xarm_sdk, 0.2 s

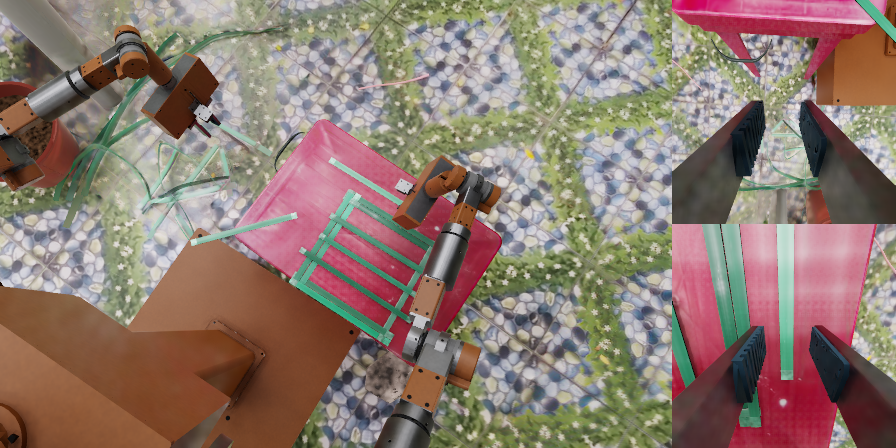R 592 -199 44, 1 18 -98, 100 -2 0, 35. L 478 288 114, 1 -34 -94, -100 0 -1, 27. Camera 241 -193 1164, 18 10 -98, 53 -85 2
right.set_servo_cartesian([592.4, -198.6, 43.7, 179.9, -10.1, 88.9])
right.set_gripper_position(339)
left.set_servo_cartesian([478.2, 288.1, 114.4, -179.7, -20.0, -90.1])
left.set_gripper_position(264)

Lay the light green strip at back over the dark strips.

right.set_servo_cartesian([592.8, -197.4, 32.0, 179.9, -10.2, 89.8])
right.set_gripper_position(337)
left.set_servo_cartesian([478.3, 288.2, 114.5, -179.7, -20.0, -90.0])
left.set_gripper_position(265)
